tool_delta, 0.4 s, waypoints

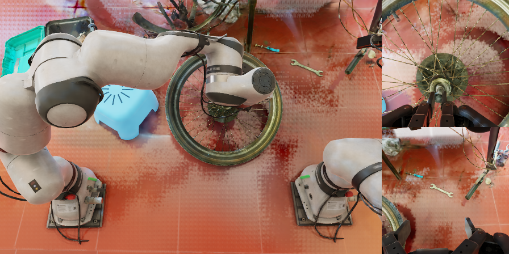R 561 659 553, 1 86 50, 100 0 -1, 89. L 140 887 478, -11 94 33, 83 27 -49, 15. Camera 1067, -1 92 39, 100 1 0

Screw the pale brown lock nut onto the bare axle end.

L501501507500500500485
